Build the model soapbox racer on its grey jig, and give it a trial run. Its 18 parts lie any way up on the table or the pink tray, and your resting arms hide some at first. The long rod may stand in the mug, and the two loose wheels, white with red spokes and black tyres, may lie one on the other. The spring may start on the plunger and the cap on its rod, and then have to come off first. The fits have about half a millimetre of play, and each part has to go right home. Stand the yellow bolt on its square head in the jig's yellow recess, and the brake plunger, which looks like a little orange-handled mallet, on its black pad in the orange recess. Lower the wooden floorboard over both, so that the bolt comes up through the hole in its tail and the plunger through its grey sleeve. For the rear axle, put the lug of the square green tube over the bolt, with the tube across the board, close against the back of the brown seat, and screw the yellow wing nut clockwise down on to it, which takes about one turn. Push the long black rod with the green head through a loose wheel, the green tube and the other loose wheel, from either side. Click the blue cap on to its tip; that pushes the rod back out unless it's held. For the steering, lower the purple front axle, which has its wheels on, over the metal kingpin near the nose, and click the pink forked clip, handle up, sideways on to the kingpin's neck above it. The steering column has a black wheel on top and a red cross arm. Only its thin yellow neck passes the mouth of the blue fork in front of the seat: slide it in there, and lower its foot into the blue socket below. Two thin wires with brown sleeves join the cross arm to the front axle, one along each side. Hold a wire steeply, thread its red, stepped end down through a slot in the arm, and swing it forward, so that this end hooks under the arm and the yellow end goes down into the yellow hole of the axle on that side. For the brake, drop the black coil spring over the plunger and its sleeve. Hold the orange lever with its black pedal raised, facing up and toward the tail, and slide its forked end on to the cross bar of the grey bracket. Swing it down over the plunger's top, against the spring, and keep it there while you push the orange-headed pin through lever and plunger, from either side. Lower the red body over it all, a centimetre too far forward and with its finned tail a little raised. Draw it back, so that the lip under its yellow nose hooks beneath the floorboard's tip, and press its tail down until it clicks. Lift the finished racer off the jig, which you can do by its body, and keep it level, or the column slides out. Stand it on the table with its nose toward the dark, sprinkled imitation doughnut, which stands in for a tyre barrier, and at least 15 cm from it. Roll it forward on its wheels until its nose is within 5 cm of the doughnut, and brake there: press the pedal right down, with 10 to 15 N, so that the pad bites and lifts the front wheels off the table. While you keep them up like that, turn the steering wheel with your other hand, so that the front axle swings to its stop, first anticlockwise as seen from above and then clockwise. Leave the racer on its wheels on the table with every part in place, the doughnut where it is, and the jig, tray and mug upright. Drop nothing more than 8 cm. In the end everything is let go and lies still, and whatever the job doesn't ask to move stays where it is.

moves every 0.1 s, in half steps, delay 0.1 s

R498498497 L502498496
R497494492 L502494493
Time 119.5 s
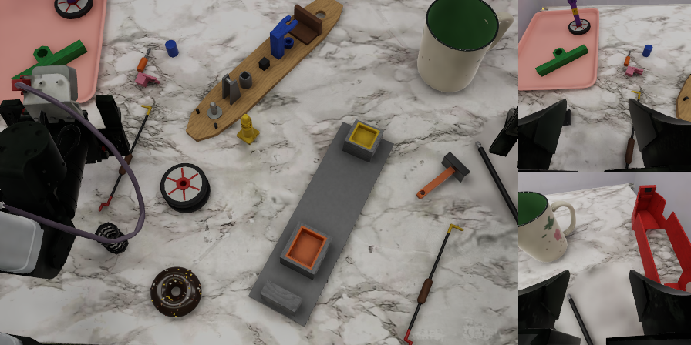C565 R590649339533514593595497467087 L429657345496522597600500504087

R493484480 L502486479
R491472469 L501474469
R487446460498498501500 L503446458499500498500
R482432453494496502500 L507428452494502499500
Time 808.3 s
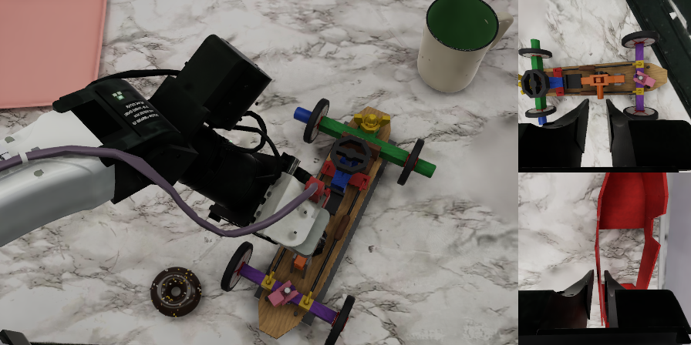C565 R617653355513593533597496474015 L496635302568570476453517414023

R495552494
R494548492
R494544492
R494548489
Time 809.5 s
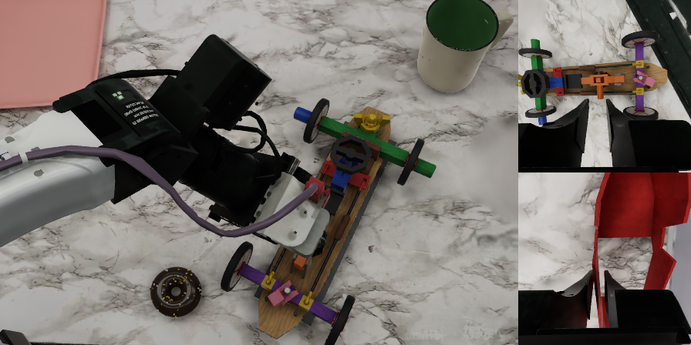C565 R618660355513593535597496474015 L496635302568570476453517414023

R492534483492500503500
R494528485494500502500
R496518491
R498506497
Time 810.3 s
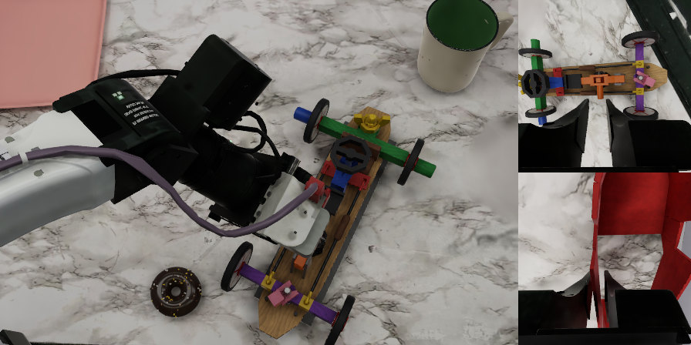C565 R616665353512594532597496474015 L496635302568570476453517414023

hold
R498496501
R498496501
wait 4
R501496502500500500485
R500496500500500500485
R501496502500500500491
hold
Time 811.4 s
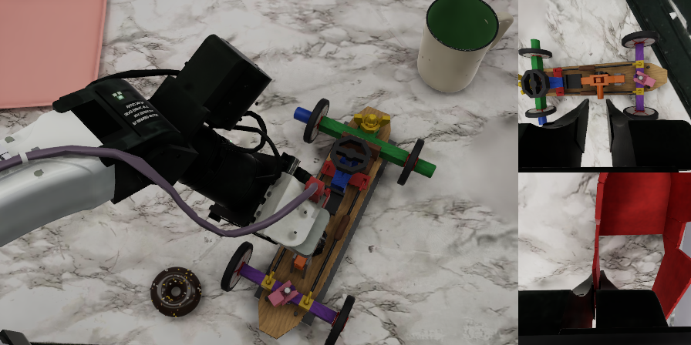C565 R616665353512594532597496474002 L496635302568570476453517414023

hold
hold
hold
hold
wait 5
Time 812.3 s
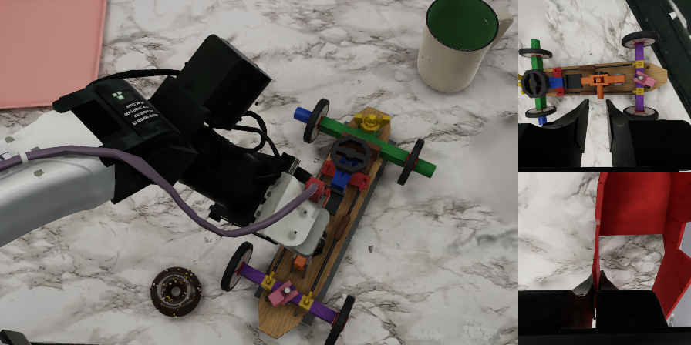C565 R616664353512594532597496474002 L496635302568570476453517414023

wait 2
R502494499 L494498502497496500500
R500488500 L490496503497492500500
R500472500 L473488511496480498500
R498456501 L458482514496468498500
R493438510502498503498 L431470522495448496500
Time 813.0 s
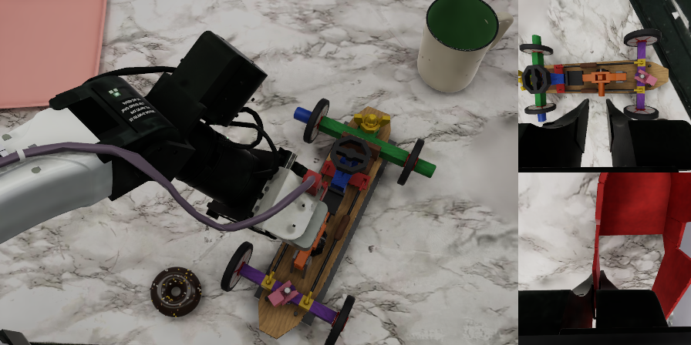C565 R616663354512594532597496474002 L494635304569569479456516411023

R488424517505498504498 L409464526492432496500
R476408531509498508498 L389462536489414496500
R462400539511496512498 L378462544488404497500
R443386543513494518498 L369464549485396496500
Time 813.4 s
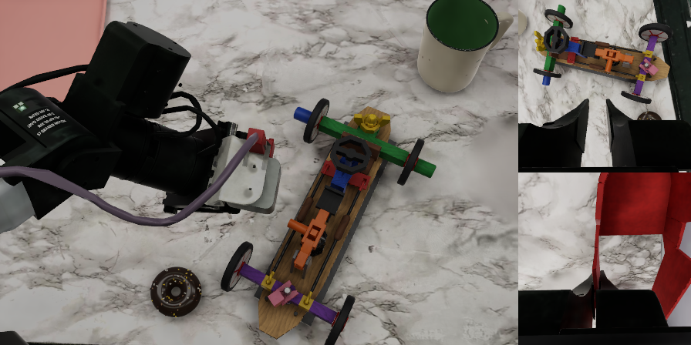C565 R617651358512593536597497475002 L481628306575566500486515402023

R430382543511494522498 L365468550482392496500
R413382531511492527498 L359472546478388497500
R404384520507492530498 L357480540475388496500
R391388495504490535498 L355482537473388498500
